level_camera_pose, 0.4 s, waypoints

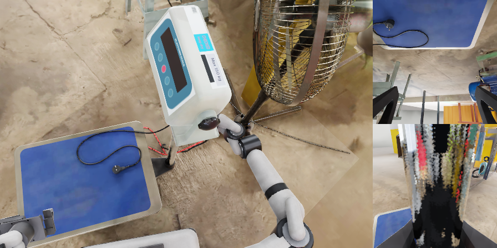R 28 839 396, -99 -2 12, 12 0 99, 33. L -363 932 107, -8 83 56, -98 5 -20, 89. Camera 1440, 7 91 40, 100 -8 0
R507710349401498512512500599033 L409733277492583556402505480089

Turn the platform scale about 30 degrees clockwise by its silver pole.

R516712348402500522522500598000
